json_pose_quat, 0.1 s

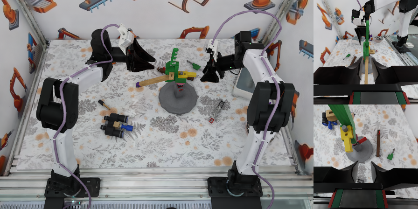R 427 -207 150, 21 81 -55, 96 -27 -5, 42. L 417 10 240, -8 -100 4, -100 8 2, 29. Camera -177 -3 948, 50 -1 -87, 0 -100 1
{"right": {"position": [0.427, -0.207, 0.150], "rotation": [0.301, -0.710, -0.522, -0.365], "gripper": 0.042}, "left": {"position": [0.417, 0.010, 0.240], "rotation": [0.532, 0.477, -0.505, 0.484], "gripper": 0.029}}

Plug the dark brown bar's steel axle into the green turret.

{"right": {"position": [0.454, -0.204, 0.136], "rotation": [0.294, -0.698, -0.517, -0.399], "gripper": 0.041}, "left": {"position": [0.417, 0.010, 0.241]}}
